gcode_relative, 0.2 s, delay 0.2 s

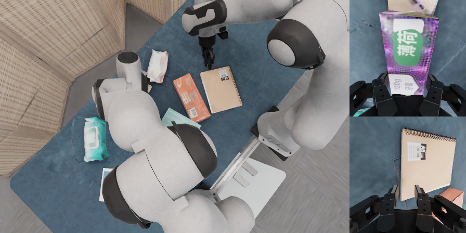R 422 -248 47, -50 29 -82, -71 41 58, 30. L 533 149 28, -11 30 -95, -94 -35 0, 60. Camera 232 166 956, 13 -13 -98, -71 -70 -1

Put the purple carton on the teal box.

T1 G91 G1 X0.0 Y0.0 Z0.0 A0.0 B0.0 C0.0 S30.4
T2 G91 G1 X0.0 Y0.0 Z14.5 A0.0 B0.0 C0.0 S54.3
